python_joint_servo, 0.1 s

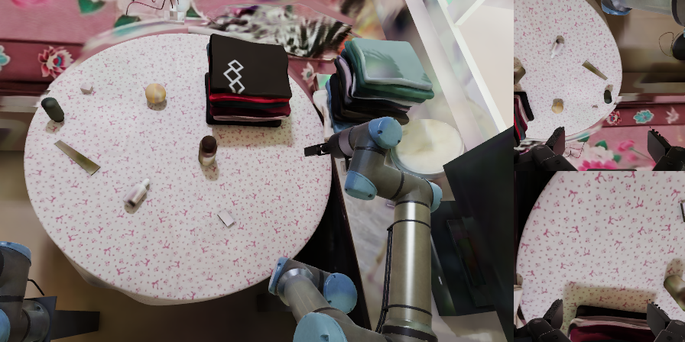R joints 68 -114 117 -109 -77 -30, 430 -427 296, 33 12 -94, -19 98 6, 88. L joints 0 -107 33 -14 -60 -89, 267 385 701, 49 3 -87, 0 100 3, 87. Camera -8 2 1128, 39 -24 -89, -10 -97 21
right.servo_j([1.178, -1.985, 2.040, -1.901, -1.338, -0.528])
right.gripper.move(0.088)
left.servo_j([0.001, -1.867, 0.568, -0.249, -1.054, -1.556])
left.gripper.move(0.087)

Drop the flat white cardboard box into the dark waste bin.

right.servo_j([1.447, -1.825, 2.119, -2.052, -1.411, -0.400])
left.gripper.move(0.088)
